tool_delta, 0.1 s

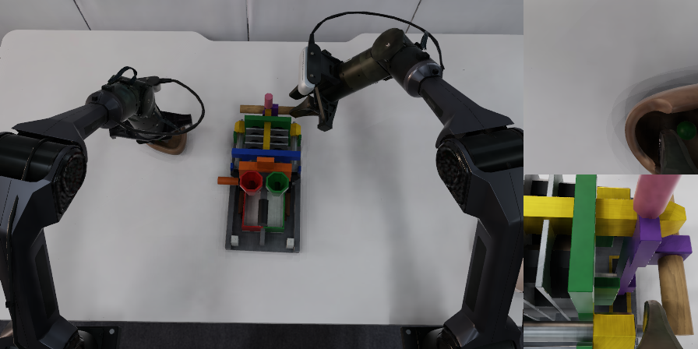R 70 724 454, -67 74 3, 5 0 100, 34. L -225 827 432, -3 99 16, 98 0 18, 21. Camera 858, 0 92 38, 100 0 0

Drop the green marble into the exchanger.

R500500500500500500499 L503501507499501500501
